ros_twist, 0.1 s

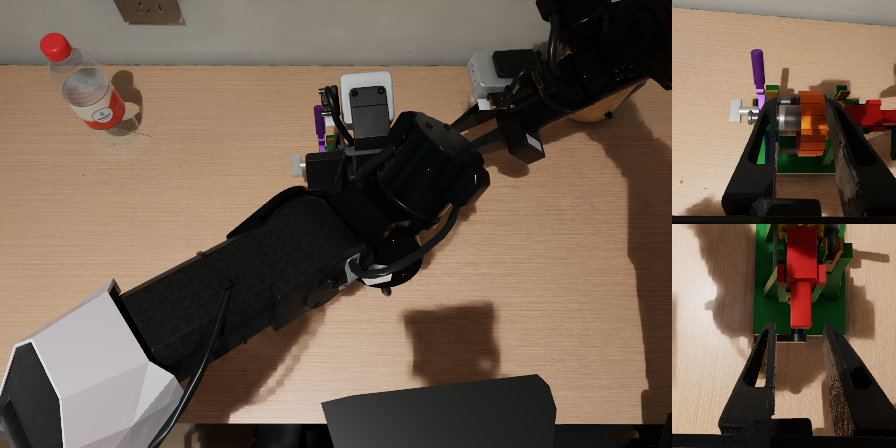R 393 -126 163, 1 71 -71, 100 -1 1, 27. L 372 2 225, 85 -3 -53, -3 -100 1, 30. Camera 100 56 683, 37 -4 -93, -12 -99 0

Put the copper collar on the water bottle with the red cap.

right_twist: {linear: {x: -0.008, y: 0.017, z: 0.013}, angular: {x: 0.01, y: 0.00, z: 0.04}}
right_gripper: {position: 0.028}
left_twist: {linear: {x: -0.035, y: -0.011, z: -0.062}, angular: {x: 0.07, y: 0.05, z: -0.04}}
left_gripper: {position: 0.032}
